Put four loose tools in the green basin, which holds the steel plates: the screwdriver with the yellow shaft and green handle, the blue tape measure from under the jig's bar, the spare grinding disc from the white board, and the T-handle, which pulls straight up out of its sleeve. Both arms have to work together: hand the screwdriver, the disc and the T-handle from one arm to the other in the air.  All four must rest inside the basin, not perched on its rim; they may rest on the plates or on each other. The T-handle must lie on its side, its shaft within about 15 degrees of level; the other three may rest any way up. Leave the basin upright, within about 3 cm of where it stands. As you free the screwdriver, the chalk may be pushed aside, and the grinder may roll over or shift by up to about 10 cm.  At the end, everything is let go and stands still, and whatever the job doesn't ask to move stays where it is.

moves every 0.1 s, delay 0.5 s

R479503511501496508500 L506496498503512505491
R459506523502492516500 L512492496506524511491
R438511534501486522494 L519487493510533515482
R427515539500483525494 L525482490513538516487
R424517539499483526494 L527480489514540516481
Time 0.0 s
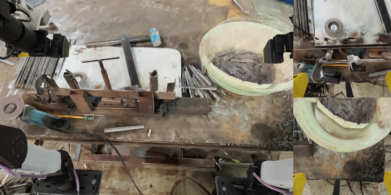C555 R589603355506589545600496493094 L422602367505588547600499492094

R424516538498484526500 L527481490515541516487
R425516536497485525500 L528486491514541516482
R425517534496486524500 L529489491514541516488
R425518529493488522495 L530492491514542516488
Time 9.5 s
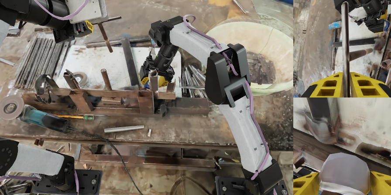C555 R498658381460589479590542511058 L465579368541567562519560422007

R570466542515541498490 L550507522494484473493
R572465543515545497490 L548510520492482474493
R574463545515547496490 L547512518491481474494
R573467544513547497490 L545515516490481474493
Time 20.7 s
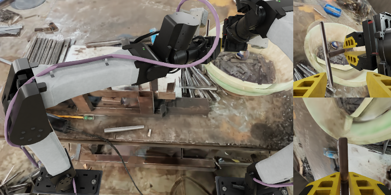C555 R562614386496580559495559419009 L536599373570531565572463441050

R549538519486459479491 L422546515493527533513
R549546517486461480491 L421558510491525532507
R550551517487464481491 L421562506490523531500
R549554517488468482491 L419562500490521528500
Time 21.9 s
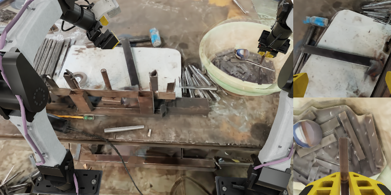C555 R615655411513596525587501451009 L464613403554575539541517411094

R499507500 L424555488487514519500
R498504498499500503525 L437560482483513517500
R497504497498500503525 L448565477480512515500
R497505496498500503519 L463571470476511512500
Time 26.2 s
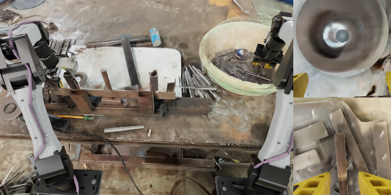C555 R618672414512597521590498457032 L408673401519598496492497400094

L506499501
L506499501
L506499501
L505499501
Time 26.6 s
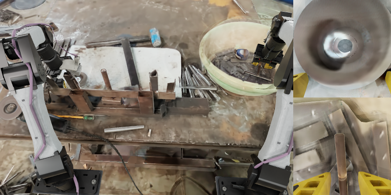C555 R618672414512597521590498457032 L410675401519598498492499400094

L504499500
L502499500
hold
hold
hold
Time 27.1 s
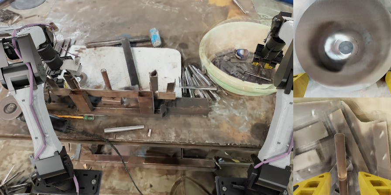C555 R618672414512597521590498457032 L411675402518598498492500400094

hold
hold
hold
hold
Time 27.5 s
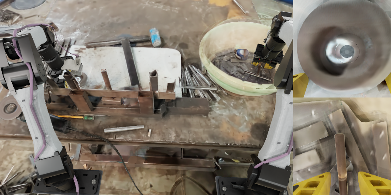C555 R618672414512597521590498457032 L412675402519598499492500400094

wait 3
R499489500504499500500 L504499499
R498477500508497499500 L508499498499499501500
R494462495511496499500 L508499498
R492447493513495498500 L506499500
R489439493515493498500 L501500500500500501495
R485442492514492499500 L499500500500500501495
R477452488511491502500 L499500500500500501495
R470460486508490503500 L499500500500500501505
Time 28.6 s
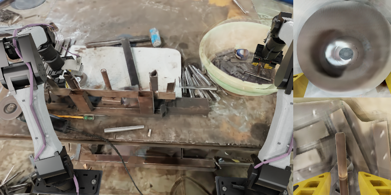C555 R618671413512597523591499458032 L413674401520598499493500400094

R465464485507489505500 L506483500499499498500
R458465485506488505500 L512467499498498494500
R454464485506487506500 L526446503501495487500
R453465482505487506500 L538433507505492480500
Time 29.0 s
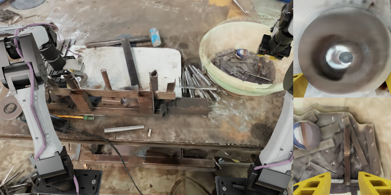C555 R615653410512592536592503462032 L414674401519598498493500400093

R454466481504487506500 L550426504507489473500
R455467479503487506500 L558424502508488468500
R455468479503487506500 L564427501508487466500
R455468479503487506500 L567431502507487466500
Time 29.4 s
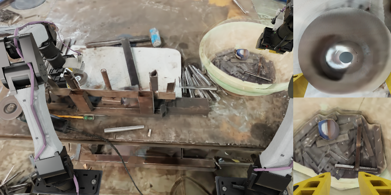C555 R606640407506589545595509470032 L415670402521598498494499400093

R455467479503488506500 L572440502506487468500
R455466479504488506500 L575448503504488470500
R455463480504487507500 L579456505504489473500
R455460481505488507500 L581459508504490475500
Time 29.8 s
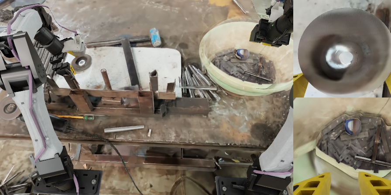C555 R594628403497586551597515481033 L426649404540591509505508400093

R455459482505487508500 L583462508504490477500
R453462480504487509500 L584462509505490478500
R452464480503487511500 L584462511506490478500
R452465480503487512500 L584461512507491478500
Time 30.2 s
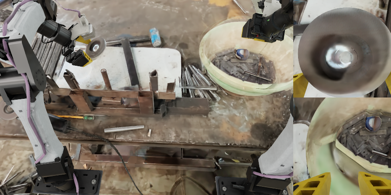C555 R581618398487583554598520492033 L447631402561577519518510402093

R451466481502486513500 L583459513507491478500
R452467482501486514500 L583459514508490479500
R455471484500487513500 L582459513508490480500
R459478487499488512500 L581458512509490480500
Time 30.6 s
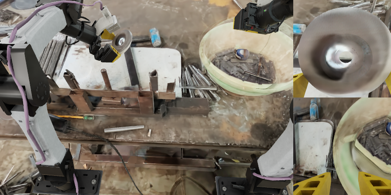C555 R568606394475579556596526506033 L473623398572566523527505404093

R466489490497490510500 L573461512509492482500
R472497494495491509500 L566467513509493483500
R479501496495493507500 L550476518508494487500
R482501498496494506500 L538479519508494489500
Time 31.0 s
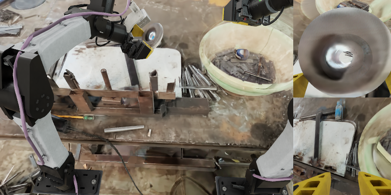C555 R555594390460573556591536520033 L500616396580553526531499405093

R487502497497496504500 L522480520508495491500
R490503498497497503500 L513480520509495493500
R492504499497497502500 L509482519509496494500
R493504499498498502500 L508484518508497495500
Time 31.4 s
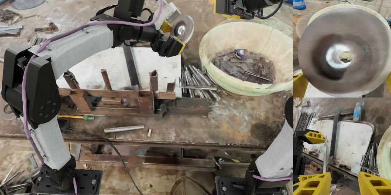C555 R546588388449568553586543528033 L522609392586542529533497406093

R493504500498498502500 L508486517508498495500
R493505500498498502500 L509486516508498495500
R495505500498498502500 L507489514507498495500
R497505501 L505491509506499496500
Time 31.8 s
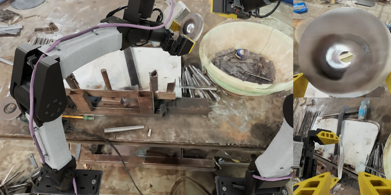C555 R544587387446567551584545530033 L528608392587539531536496407093

R499506502 L503491506505500497500
R499505502 L502492503503500498500
R500502502 L501496502
L500499500
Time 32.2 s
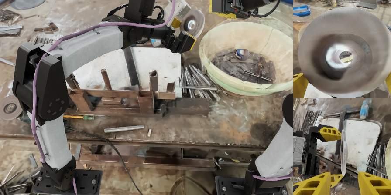C555 R543587387445567550583546530033 L529606395587537533537497407093

R500498501 L499502500
R500498501 L499503499
L499503499
L499503499
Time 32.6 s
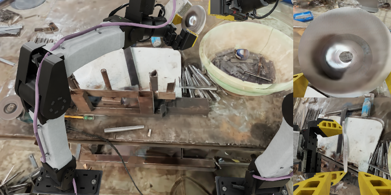C555 R542589387444567548583548530033 L530604397588533536538500407093

L499503499
L499503499
L499503499
L499503499
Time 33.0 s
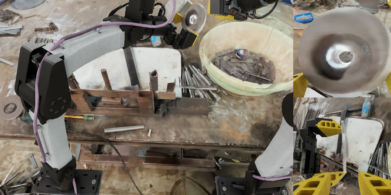C555 R542589387444567548583548530033 L530603397588532536538501407093

L499503499
L500503499
L499503499
L499502500
L500502500
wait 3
R493507508501500499495
R486515517502501499495
R483522519501500499493
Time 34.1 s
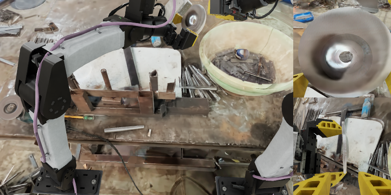C555 R542588387444567548583548530033 L530604397588533536538500407093

R485528519499501498495
R494520515
R499511510
R502506506500502499476
R503505504500501499476
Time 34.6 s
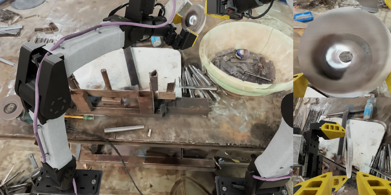C555 R538589389443566548582547532027 L530604397588533536538500407093

R499504501500499501492
R498503500500499501494
R498503500500499501494
R499501499500499501494 L501497499
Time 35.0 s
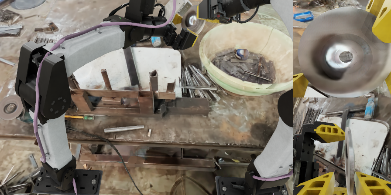C555 R536594392444567548583546532016 L530604397587533536538500407093

L501496498
L502496498
R499499499 L502495498
R499498498 L502495498
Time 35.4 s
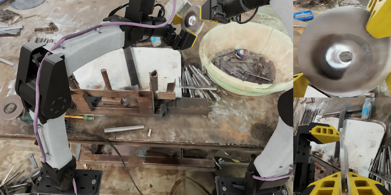C555 R536596393445568549583546531006 L529605397587534536538500408093

R500498498 L502495498
R499498498 L502496498
R499498498 L502496498
R499499498 L502496498
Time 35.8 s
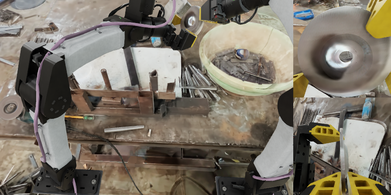C555 R536596393444568548583546531006 L529605397587534536538500408093

R500499499 L502496498
R499499498 L501496498
R499499498 L501496498
R499499499 L501496498
R499499498 L501496498
R499499498 L501497498
L501497499
L501497498
L500497499
L500498499
L500498499
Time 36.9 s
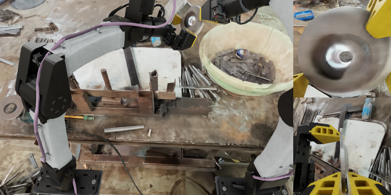C555 R536596393444567549583546531006 L529605397587534536538500408093

L500498499
L500498499
L500498499
L500498499
L500498499
L500499497501501500514
L500499496501502500500
L481506489500501505500
L463513483499500511500
L444503470501499520495
R506499507502503497494 L433492463502498527495
R532495515500513501494 L427486456504498532490
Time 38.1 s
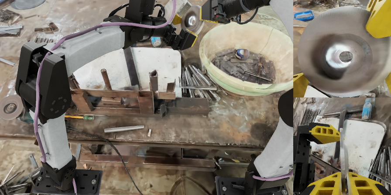C555 R536596393444567549583546531006 L529605397587533536538500408093

R548488517497519508494 L421491455504495537490
R564500522493526513494 L417513459502492542490
R566513523491528517494 L414534461499490546490
R560532523489528519494 L411553460496489548490
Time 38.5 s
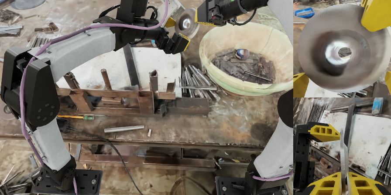C555 R532595390439566543579551534006 L522603391585538536537506407091

R556541525489528520494 L409560458496489549490
R554543529491528519494 L407563455496489549490
R553540532493529519494 L406563454497489549490
R550543537494528518494 L410561459498489547490
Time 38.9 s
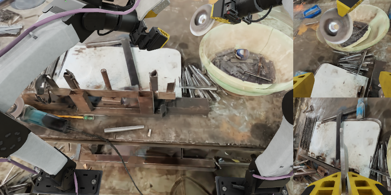C555 R548597395444566551581557515006 L505586374576549544534528410076

R547553541493528518494 L414560463499489545490
R537564543492525516494 L423564472500490543490
R530569543492522515494 L430567479501490541490
R523564537496517510494 L439575489501491540490
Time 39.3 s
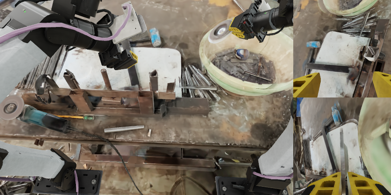C555 R567613400450565556568570480006 L485593360553567551528544414061

R519559532498514506494 L445578497502490538490
R514552521500510503494 L453583505503491535491
R512548514501507501494 L460583509504493532495
R511540508501505499494 L466578512504494528500
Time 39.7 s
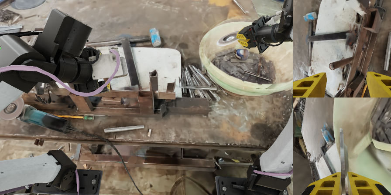C555 R581632409454564562547577456006 L468607347529577558516555418046

R509533506500503498494 L472571513504495524500
R509521506501503498494 L475561514503495519500
R509513506501502498494 L476556513501495516500
R509510504500502498540 L475542509500495514500
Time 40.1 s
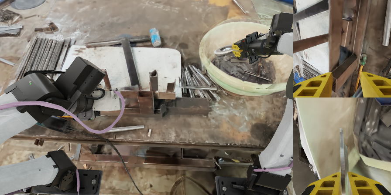C555 R584651416456564563534577446006 L458634344505581559502559419033

R508510503500502498540 L475531506499494513500
R512510494499502498537 L477518503499495512500
R517510484499501498511 L476512499498495512500
R518510479499501499506 L474510496497495513500
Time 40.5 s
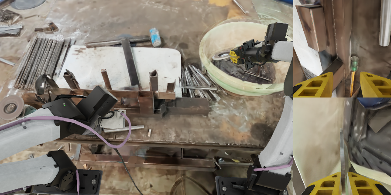C555 R584658417456564563533577445006 L454658346492580560493560420032

R518503479 L472511493495494514500
R511493489502500498500 L470512492495494515500
R504486496504499497500 L469513491494494515500
R502487499504499497500 L473511491494495513500
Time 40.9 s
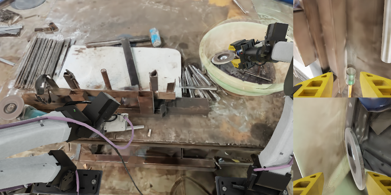C555 R585659416456563564533578446052 L455665349492578562493561421032

R501491499503499498500 L479508491495497511500
R501494498 L487505492496499507500
R501494497 L492503494497500504500
R501494498 L496502496
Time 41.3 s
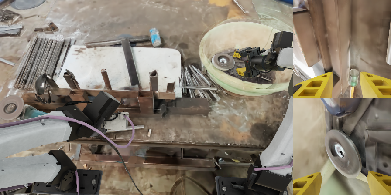C555 R590663411458565563530576442055 L454666351490577563493562422032

R501495499 L499501498
R500498499
hold
R500502499
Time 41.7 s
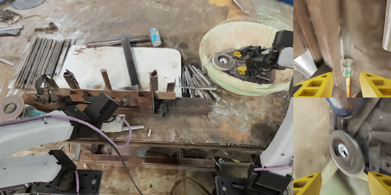C555 R590662411458564564531577444055 L449668349481578559490559420032

hold
hold
hold
hold
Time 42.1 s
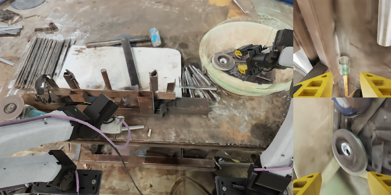C555 R590660411458564565533577445055 L448668348479579558489557419032

L500504507501501499500
L498509514502503498500
L494513516501502498500
L494515515500502499500
L499511514501503498495
L501508512501503498495
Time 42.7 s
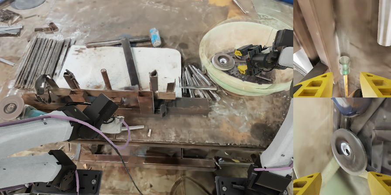C555 R590660411458564565533577445055 L448668348479578558489558419032

L503506511501503497500
L502506509501502498500
L503506507
L503504507
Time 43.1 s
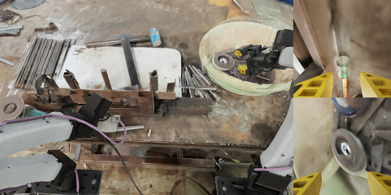C555 R590660411458564565533577445055 L443673351477578558491557419031

L502503508
L502503508
L501503508
L500505508
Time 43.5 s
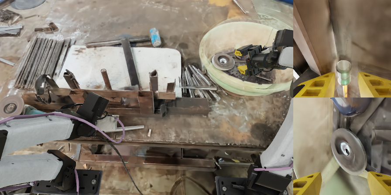C555 R590660411458564565533577445055 L442675353479579558490557419027

L500504508
L500503507
L500501505501499499494
L500501505501499499494
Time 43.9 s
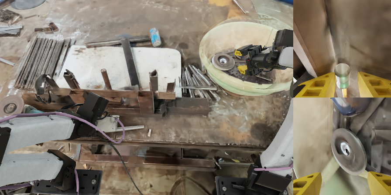C555 R590660411458564565533577445055 L442676353479579558490557418027

L500501504501499499488
L500502503500499499488
L500502502500499500489
L500502502500499500494
